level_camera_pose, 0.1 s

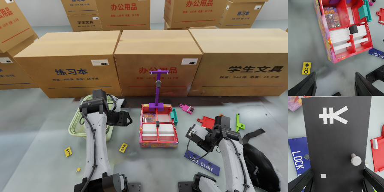R 323 693 290, -4 93 35, 60 -26 76, 66. L -105 543 332, 46 83 32, 88 -38 -26, 55. Camera 822, -2 73 68, 100 2 0
R581673322496593535560474576066 L474636333546583532588462474055

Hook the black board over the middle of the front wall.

R572667324491588547544462581055 L485636333563575521574451455052
